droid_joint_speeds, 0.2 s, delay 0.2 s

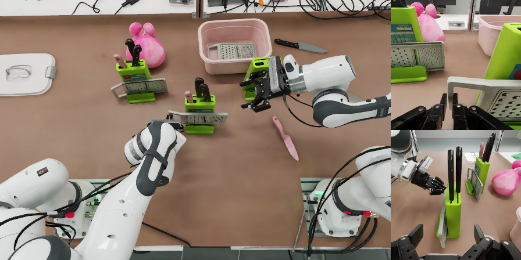R joints -65 63 84 -152 -62 171 -22, 356 -139 245, 2 83 -56, 100 -2 0, 84. L joints 34 -57 -104 -149 57 178 -140, 326 144 97, 84 -1 -54, -2 -100 -1, 10. Camera -45 29 1035, 32 1 -95, -1 -100 -1

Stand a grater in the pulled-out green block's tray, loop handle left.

[0.00, 0.00, 0.00, 0.00, 0.00, 0.00, 0.00, 0.01, 0.04, -0.09, -0.07, 0.03, -0.01, 0.05, -0.08, 1.00]
